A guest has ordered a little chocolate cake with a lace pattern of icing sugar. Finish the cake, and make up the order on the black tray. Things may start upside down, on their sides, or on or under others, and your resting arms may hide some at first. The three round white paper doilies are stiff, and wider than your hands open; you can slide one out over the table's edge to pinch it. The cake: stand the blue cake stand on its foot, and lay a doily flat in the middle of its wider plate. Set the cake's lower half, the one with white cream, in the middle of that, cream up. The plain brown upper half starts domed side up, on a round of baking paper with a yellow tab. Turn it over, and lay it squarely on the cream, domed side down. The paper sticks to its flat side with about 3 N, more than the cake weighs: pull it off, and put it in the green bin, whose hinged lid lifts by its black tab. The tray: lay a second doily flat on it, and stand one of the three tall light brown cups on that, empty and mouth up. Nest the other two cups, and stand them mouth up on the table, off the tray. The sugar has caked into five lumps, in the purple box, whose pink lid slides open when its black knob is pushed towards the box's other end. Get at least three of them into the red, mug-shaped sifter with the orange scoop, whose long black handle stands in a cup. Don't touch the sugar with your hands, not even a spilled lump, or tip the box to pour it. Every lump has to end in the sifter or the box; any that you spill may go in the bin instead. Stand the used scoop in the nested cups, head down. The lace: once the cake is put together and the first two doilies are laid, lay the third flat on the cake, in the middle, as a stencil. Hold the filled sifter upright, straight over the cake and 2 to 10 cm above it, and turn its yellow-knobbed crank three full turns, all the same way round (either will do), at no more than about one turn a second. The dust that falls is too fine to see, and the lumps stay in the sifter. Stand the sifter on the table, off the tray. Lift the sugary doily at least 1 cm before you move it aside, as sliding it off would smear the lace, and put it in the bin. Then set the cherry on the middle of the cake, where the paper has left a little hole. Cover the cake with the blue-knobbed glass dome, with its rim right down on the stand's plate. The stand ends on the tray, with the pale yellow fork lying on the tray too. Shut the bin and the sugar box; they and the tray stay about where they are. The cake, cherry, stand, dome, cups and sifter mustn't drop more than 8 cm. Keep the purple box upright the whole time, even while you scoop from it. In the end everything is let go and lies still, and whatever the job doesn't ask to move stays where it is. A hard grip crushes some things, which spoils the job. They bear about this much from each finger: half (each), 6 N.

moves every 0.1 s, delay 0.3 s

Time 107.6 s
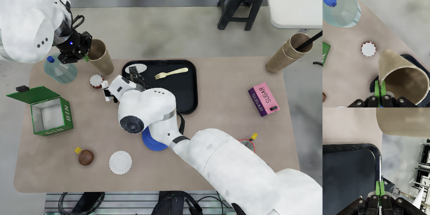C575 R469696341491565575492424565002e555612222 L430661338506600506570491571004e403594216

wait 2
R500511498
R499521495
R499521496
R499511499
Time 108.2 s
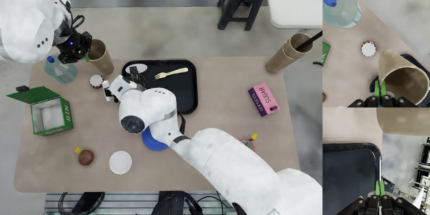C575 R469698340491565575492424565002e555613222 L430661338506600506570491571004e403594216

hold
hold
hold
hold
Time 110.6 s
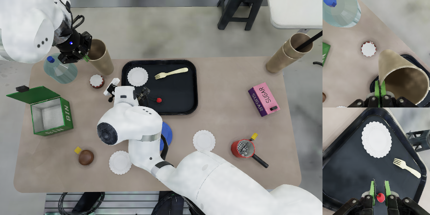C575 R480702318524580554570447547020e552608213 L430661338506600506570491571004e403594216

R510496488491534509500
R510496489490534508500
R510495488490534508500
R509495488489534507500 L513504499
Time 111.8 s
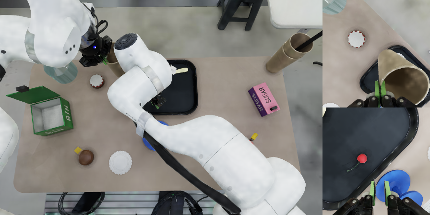C575 R493697303516594470564467430020e554622229 L448667337507600506570491571004e408597219

R509493485483532505500 L527508501
R509492485482532505500 L515504500
R509493486481531506500 L504501500
R509493485480530507500 L497498501
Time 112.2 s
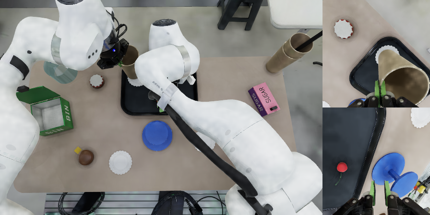C575 R498694298486582445523449417020e565618233 L462671337506600506570492571004e412600221

R509493485479530507500 L498499500
R509492485478529508500
R509491485478528509500
R509492486478526509500
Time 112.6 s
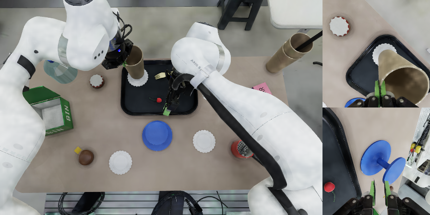C575 R502692293457565437496429430020e574611232 L462671338506600506570491571004e413601222

R509492486478524510500
R509491486477524512500
R510490486476524514500
R510490486479521514500
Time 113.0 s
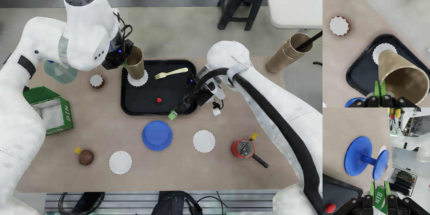C575 R506689289427538442484409461020e583604228 L462671337506600506570492571004e413601222

R508490488482517513500
R502494493490509507500
R500496497497503503500
R498496500
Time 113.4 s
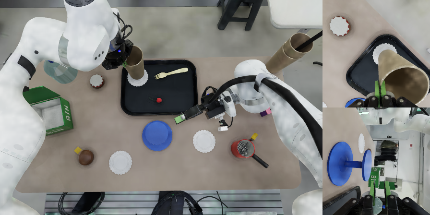C575 R511686284408507461494400496020e589600225 L462671337506600506570492571004e413601222

R498497500
hold
R499499499
hold
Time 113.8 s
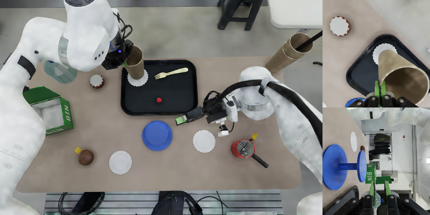C575 R511685284407504464496400499020e590599224 L462671337506600506570492571004e413601222

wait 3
L501512500
L501524500
L501525501
L500516501
L500503501
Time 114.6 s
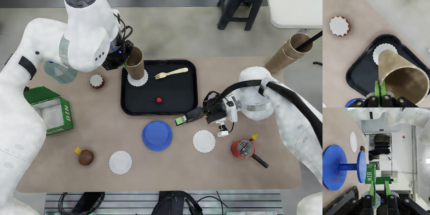C575 R511685284407503464497400499020e590599224 L462675337506600506570492571004e413601222

hold
hold
hold
R502509500500498500510 L500500500500500500521
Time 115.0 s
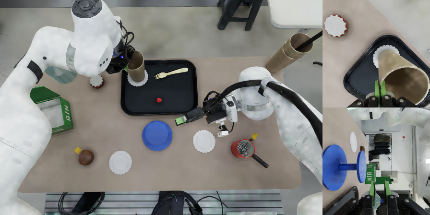C575 R511685284407503464497400499020e590600224 L462679337506600506570492571004e413601222

R505518501501497500510 L500500500500500500521
R506524503500496500508 L500500500500500500518
R506523504500496500500 L500500500500500500509
R503511502 L502481496501502502500
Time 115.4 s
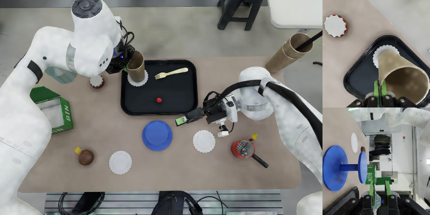C575 R512689284408504461496400498030e590602227 L462679337506600506570492571020e413601222

R500503501 L503462493503505505500
L506466480507513514500
L508486471510519521500
L512503466512521523500
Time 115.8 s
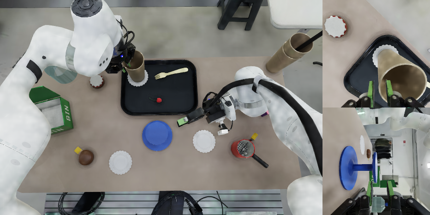C575 R513694284409504459497400498030e590606231 L463670335501600509575493566025e414598218

L509498469513520521500
L504493470512520521500
L507495469512521522500
L511497469513521522500
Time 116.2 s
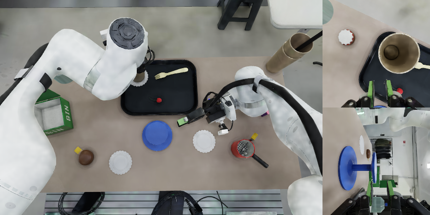C575 R513694284409504458497400498030e590605231 L467667324478594526590509543025e416592208

L510495470513521521500
L509494469513522522500
L509494469513522522500
L510495468513522522500
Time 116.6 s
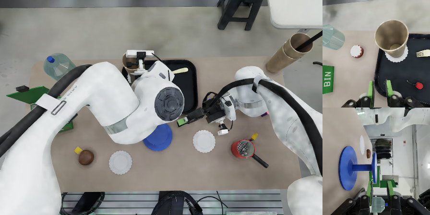C575 R513694284409504458496400498030e590605231 L472665311462578550593534517025e414587196

L509494468513521522500
L510493468513522522500
L511493468513522521500
L511493468513522521500
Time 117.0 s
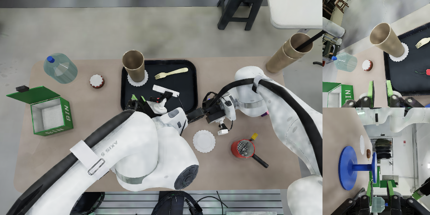C575 R513694284409504459496400498030e590605231 L477662297462550578576565494025e409583185

L510493469513522522500
L511494468513522522500
L511493468513522522500
L512492468512522521500
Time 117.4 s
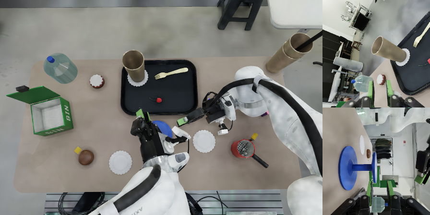C575 R513694284409504459496400498030e590605231 L482660285476528593551585487025e405581178

L512493467512523521500
L511494469511521520500
L509495472511519519500
L506496485506511510500
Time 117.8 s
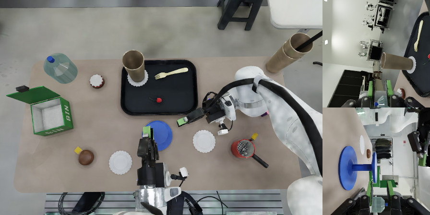C575 R513694284409504459496400498030e590605231 L489657270506506600513599493025e397580170

L502498496502503502500
L501499502
hold
hold
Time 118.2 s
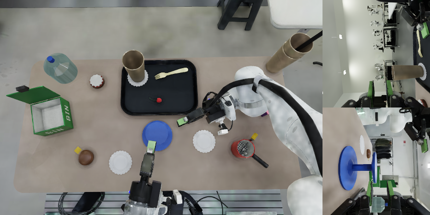C575 R513694284409504459496400498030e590605231 L490656265518500598500600500025e392580166

hold
hold
hold
hold
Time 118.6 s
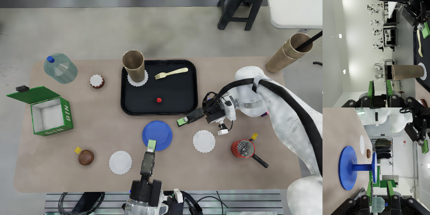C575 R513694284409504459496400498030e589606231 L491656265518500598500600500025e393580167

R489505496
R478510491
R471512488
R474509489
R479503491
R479502490
R487501493
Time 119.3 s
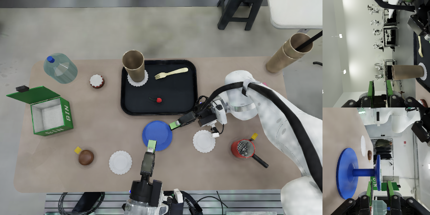C575 R503697280409504458496400498030e586606231 L491656265518500598500600500025e393580167

R496500498
R504498501
R502499499
R500499498
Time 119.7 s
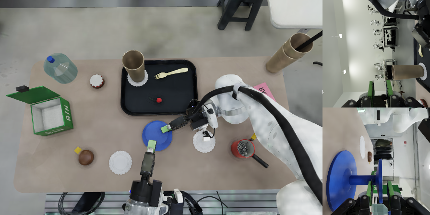C575 R498698278409504459496400498030e584606231 L491656265518500598500600500025e393580167

hold
hold
hold
hold
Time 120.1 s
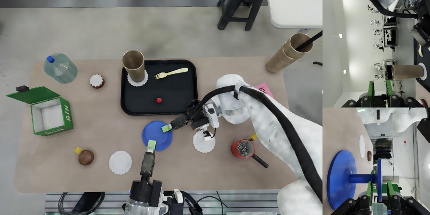C575 R498698278409504459497400498030e584606230 L491656265518500598500600500025e393580167

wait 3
R500500500500500500470 L499500500500500500505
R500500500500500500470 L499501499500500500505
R500500500500500500473
R500500500500500500483
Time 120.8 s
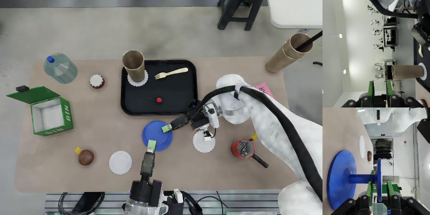C575 R498698278409504459496400498027e585606230 L491656265518500598500600500026e393580167

R500480500500500500490
R500461500500500500490
R501450502514500507490
R501456504528499513490
